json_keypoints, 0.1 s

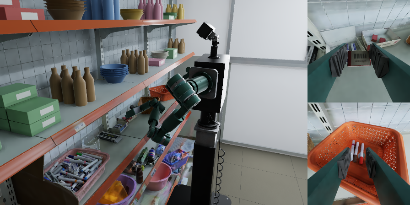R 459 -750 133, 81 -9 -58, -12 -99 -1, 28. L 522 21 111, 78 -29 -56, -33 -94 3, 38. Camera -225 1396 779, 35 -87 -34, -93 -37 0
{"right": {"points": [361.6, -738.6, 202.6, 461.8, -725.9, 133.6, 456.1, -773.4, 133.2]}, "left": {"points": [428.5, 56.3, 178.4, 512.1, -6.2, 112.3, 531.3, 48.7, 110.5]}}

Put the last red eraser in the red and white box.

{"right": {"points": [361.6, -738.6, 202.5, 461.8, -725.8, 133.4, 456.1, -773.4, 133.0]}, "left": {"points": [431.3, 45.1, 179.3, 521.2, 0.1, 112.9, 528.1, 18.8, 112.5]}}
